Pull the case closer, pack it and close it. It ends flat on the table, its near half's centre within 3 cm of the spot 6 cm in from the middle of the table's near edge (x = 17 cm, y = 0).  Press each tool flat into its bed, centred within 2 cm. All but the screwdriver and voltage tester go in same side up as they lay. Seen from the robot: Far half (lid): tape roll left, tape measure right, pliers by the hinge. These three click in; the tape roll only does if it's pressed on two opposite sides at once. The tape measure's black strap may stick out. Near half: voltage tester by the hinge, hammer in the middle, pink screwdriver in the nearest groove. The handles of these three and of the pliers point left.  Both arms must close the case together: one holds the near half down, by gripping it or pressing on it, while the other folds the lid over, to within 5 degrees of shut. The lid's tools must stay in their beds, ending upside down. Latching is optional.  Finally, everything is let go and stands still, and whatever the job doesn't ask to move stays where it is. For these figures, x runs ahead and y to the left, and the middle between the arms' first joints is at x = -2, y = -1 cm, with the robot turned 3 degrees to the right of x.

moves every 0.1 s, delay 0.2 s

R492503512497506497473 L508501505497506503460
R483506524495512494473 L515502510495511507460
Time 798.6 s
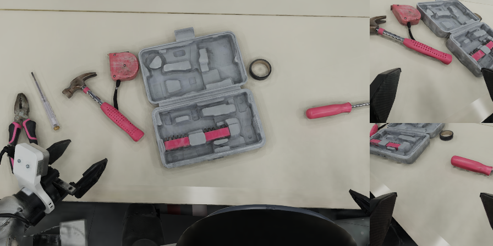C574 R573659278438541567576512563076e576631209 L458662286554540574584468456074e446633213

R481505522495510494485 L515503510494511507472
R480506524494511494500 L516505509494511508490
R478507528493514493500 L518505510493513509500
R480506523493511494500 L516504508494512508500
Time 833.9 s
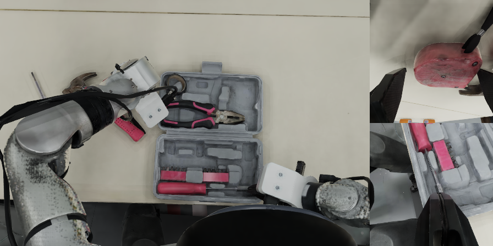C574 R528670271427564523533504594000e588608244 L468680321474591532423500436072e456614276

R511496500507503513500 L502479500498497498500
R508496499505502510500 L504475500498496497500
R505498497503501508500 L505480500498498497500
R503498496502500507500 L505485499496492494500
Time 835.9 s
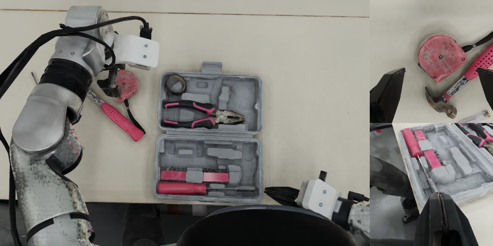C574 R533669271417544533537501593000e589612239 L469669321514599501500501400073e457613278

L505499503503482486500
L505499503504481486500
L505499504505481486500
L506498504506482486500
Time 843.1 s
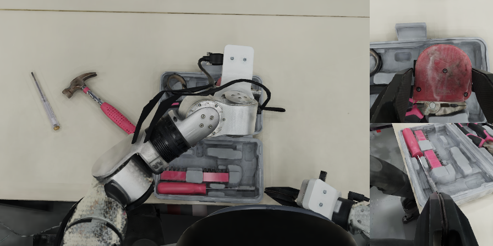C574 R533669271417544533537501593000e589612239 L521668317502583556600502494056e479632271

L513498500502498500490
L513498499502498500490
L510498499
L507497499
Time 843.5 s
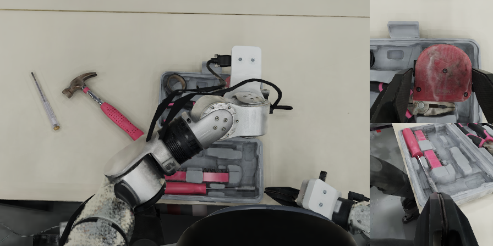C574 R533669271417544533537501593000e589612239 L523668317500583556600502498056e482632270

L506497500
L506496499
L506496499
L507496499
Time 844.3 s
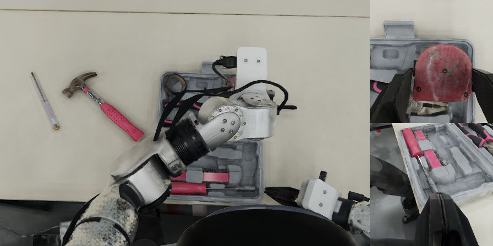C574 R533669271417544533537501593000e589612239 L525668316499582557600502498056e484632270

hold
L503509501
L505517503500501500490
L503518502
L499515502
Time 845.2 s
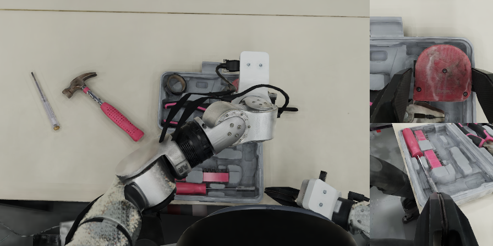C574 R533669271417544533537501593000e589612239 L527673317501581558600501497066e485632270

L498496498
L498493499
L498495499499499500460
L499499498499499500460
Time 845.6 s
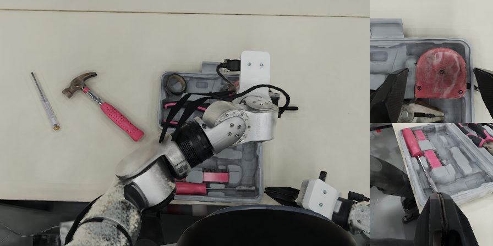C574 R533669271417544533537501593000e589612239 L527671317501581559600502496066e485632270

L499502497499499500475
L500504497499500500494
L499509496
L498514495
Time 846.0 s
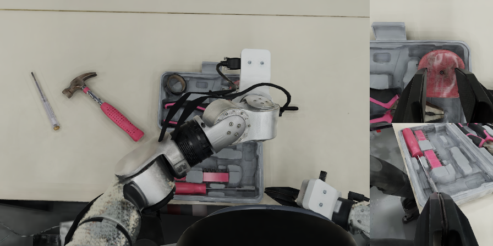C574 R533669271417544533537501593000e589612239 L527670317500581559600502497027e485632270

L495517493
L493518492
L494512494
L495509495
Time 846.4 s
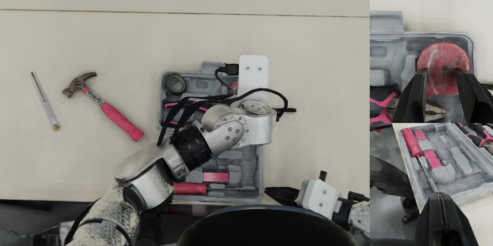C574 R533669271417544533537501593000e589612239 L526674316502581559600500497027e484633269

L498499499497500502500
L501489503497500502500
L489483504497501501500
L477482502496502500500
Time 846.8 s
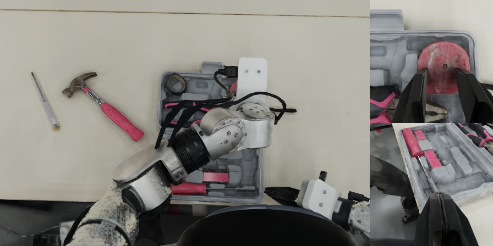C574 R533669271417544533537501593000e589612239 L526672317500580560600502496027e483633269

L466489502496504499500
L463495501496506499500
L469500499496506499500
L471500500496506498500
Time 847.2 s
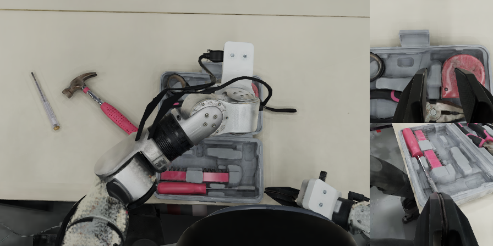C574 R533669271417544533537501593000e589612239 L514667320502582557600504492027e474631271

L471501500496505498500
L469502501497504499500
L482502499497503498500
L485501499498503499500
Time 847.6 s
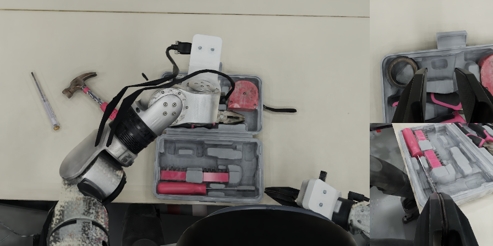C574 R533669271417544533537501593000e589612239 L504667321505583555599503486027e466630271

L484502500498502499500e492502495
L482502500e492503495
L484501502498501499500
L486500502
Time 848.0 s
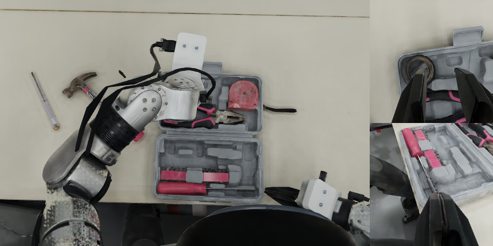C574 R533669271417544533537501593000e589612239 L500668321508584554598502483027e462630270

L486501501
L487501502499500500500
L487501501
L487502501
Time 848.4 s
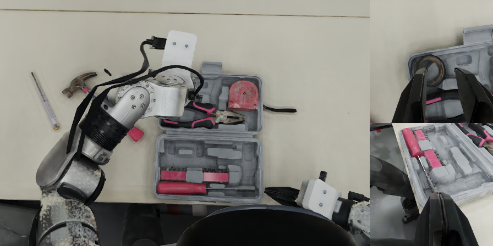C574 R533669271417544533537501593000e589612239 L497667321510584553598501480027e459629270

L490501501
L492501500
L494502499
L494502500
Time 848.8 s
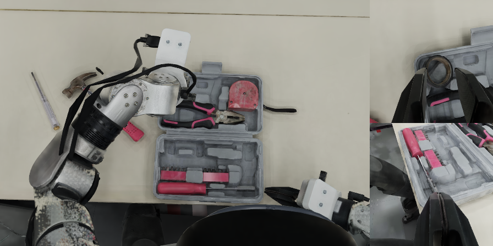C574 R533669271417544533537501593000e589612239 L495667322510584553598501480027e458629270

L494502500
L494501500
L495501500
L497501499
hold
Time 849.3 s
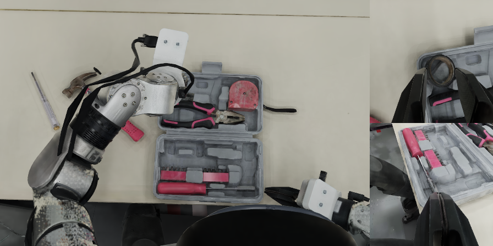C574 R533669271417544533537501593000e589612239 L494667322509585553598501481027e458629270

hold
hold
hold
L502506501500501500500
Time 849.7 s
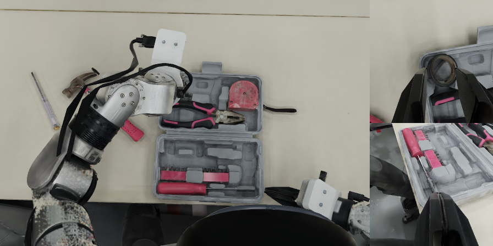C574 R533669271417544533537501593000e589612239 L493668322509585552598501481027e458629269

L503513502
L503517501
L503518500
L502515500
L501513500
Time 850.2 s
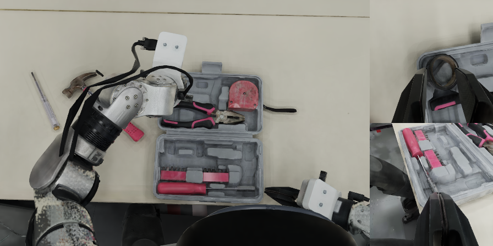C574 R533669271417544533537501593000e589612239 L494672322509585552598501481027e458630269

L501513498
L501514495
L502511494
L502509493498503500500
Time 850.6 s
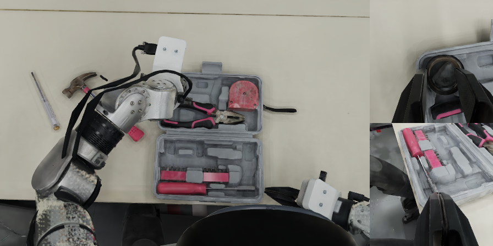C574 R533669271417544533537501593000e589612239 L493675323509584554598501482027e459631268

L504503495497503500500
L505497497497503500500
L499484495499497500500
L494471494501492499500
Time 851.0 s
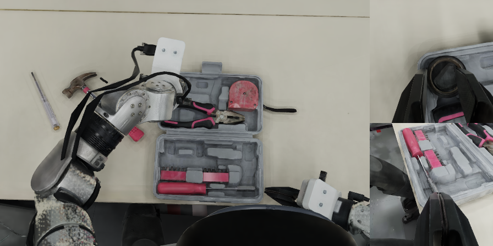C574 R533669271417544533537501593000e589612239 L493676323509584553598502480027e458631268

L488474493505485498511
L483485492506481498511
L480492492507478499506
L480492493508478499500
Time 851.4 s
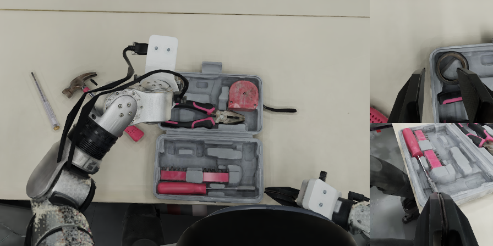C574 R533669271417544533537501593000e589612239 L487669320498582557600503500037e456633264

L480495492508478500500
L479496493508478501500
L478497493508478502500
L478498492508477502500
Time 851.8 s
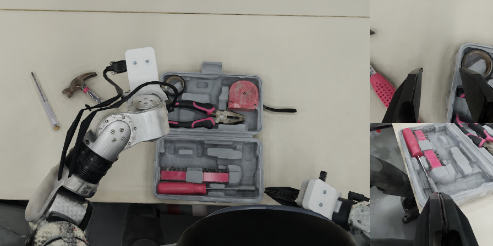C574 R533669271417544533537501593000e589612239 L480669317483578560597502524037e455638258

L477500491508477503500
L477500492508477503500
L478501492507479504500
L482502493506482503500
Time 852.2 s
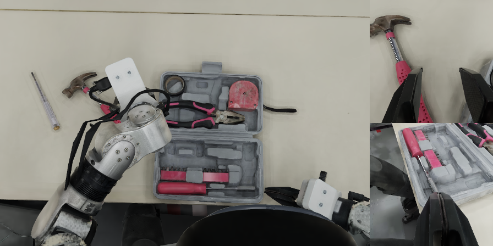C574 R533669271417544533537501593000e589612239 L470669314462572558585502553037e457642252

L485503493504485503500e512509490
L491502495503491502500e512507492
L492501496502493503500
L492501497502494503500
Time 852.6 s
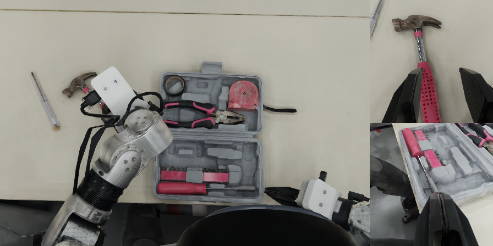C574 R533669271417544533537501593000e589612239 L465670312451568554575501567037e459644249

L494503496501493502500
L494503495501493502500
L495503495501493502500e513506494
L495503495502494502500e515506493
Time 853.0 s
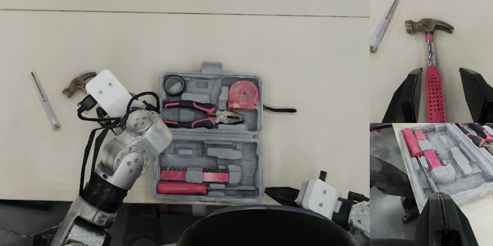C574 R533669271417544533537501593000e589612239 L462670311445566551569502572037e462645248

L497502497501496502500
L497500499
L502501499
L504500500
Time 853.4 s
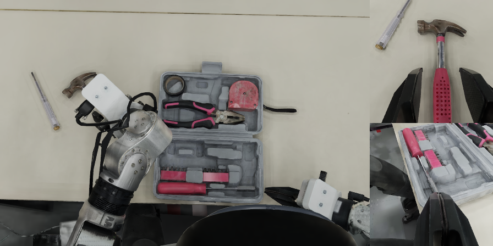C574 R533669271417544533537501593000e589612239 L459671310441565548564502577037e465646247

L504500500
L505500500
L504500500
L503500500
hold
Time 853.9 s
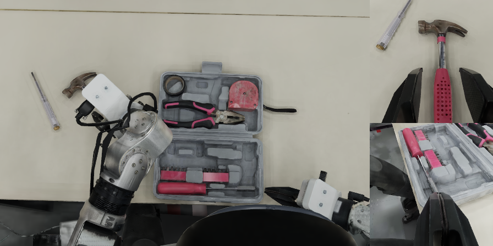C574 R533669271417544533537501593000e589612239 L460671310441564548564502577037e465646246

hold
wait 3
L499508502
L498516504
L497520503
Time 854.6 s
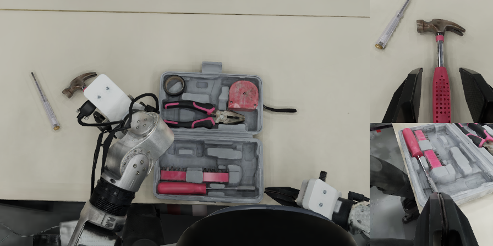C574 R533669271417544533537501593000e589612239 L461672310441564549565501576037e465646246

L498520502
L499515500
L499512500e508503496
L499506500500500500463e508502496
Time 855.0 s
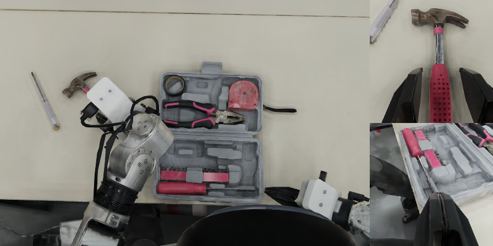C574 R533669271417544533537501593000e589612239 L460678311441565549565502576037e467647246

L497503500500500501463
L497501501500501501478
L498500500500501501479
L498481500500501500479
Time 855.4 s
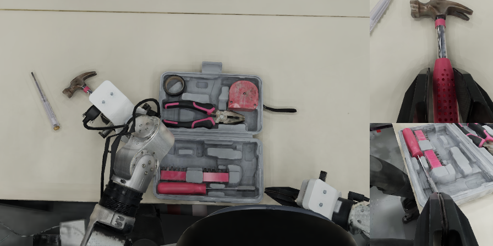C574 R533669271417544533537501593000e589612239 L460679311441564549565501576022e468647245

L499461500
L506459499501509500490
L514468498501517499490e496501492
L517483495501522499490e496502486
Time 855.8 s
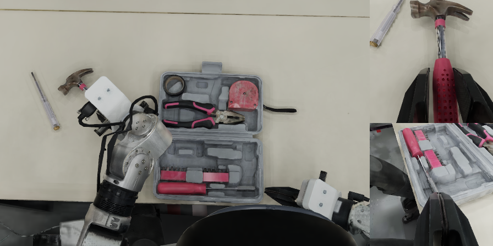C574 R533669271417544533537501593000e589612239 L460670311443564551568502573022e466647244

L518490495501523499490
L517493496501523500490
L520494496501524499490
L522496495501525499490
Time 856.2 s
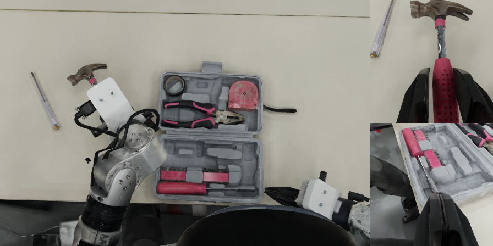C574 R533669271417544533537501593000e589612239 L465667308457564564584503553022e463647240

L521496494501524499490
L521497494501524498490
L521497494501524498490
L520497494501523498490
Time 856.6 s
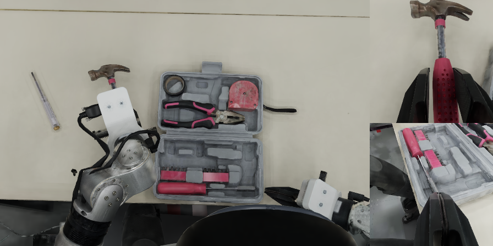C574 R533669271417544533537501593000e589612239 L472666305481564574597504522022e455645237

L521497494501523498490
L520497493500523498490
L520497493500523498490
L519497493500522498490
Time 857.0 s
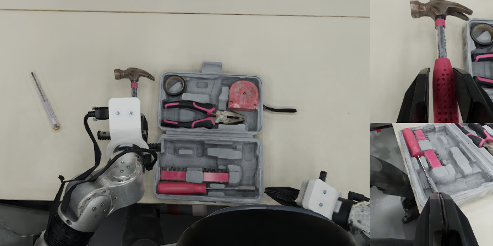C574 R533669271417544533537501593000e589612239 L479666302503565576600503493022e448641235

L519498493501522498490
L518498493501522498490
L517497494501522499490
L517496494502522498490
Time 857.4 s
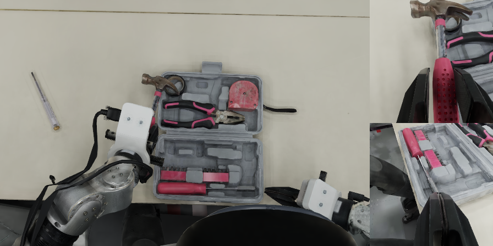C574 R533669271417544533537501593000e589612239 L485667298525566571594501465022e443636236

L517495495502522498490
L517495496502522498490
L516496496502522499490
L515498496502521499490
